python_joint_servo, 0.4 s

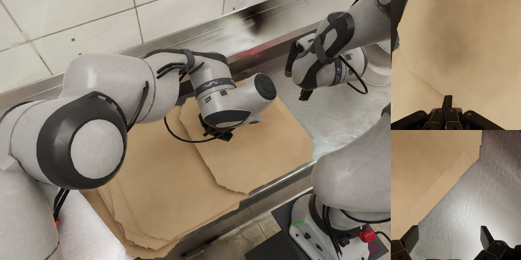R joints -28 18 -6 -148 -16 173 -63, 389 -562 132, 7 -12 -99, 69 -71 13, 88. L joints -19 49 -44 -104 66 118 -38, 391 -164 131, 29 24 -93, -83 -43 -37, 0. Camera 6 75 988, 42 -22 -88, -45 -89 0
right.servo_j([-0.481, 0.313, -0.106, -2.590, -0.271, 3.018, -1.092])
right.gripper.move(0.088)
left.servo_j([-0.332, 0.862, -0.761, -1.816, 1.155, 2.066, -0.661])
left.gripper.move(0.000)

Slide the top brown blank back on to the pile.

right.servo_j([-1.077, 0.487, 0.380, -2.443, -0.107, 2.862, -1.724])
left.servo_j([-0.195, 0.925, -0.821, -1.852, 1.118, 2.220, -0.468])
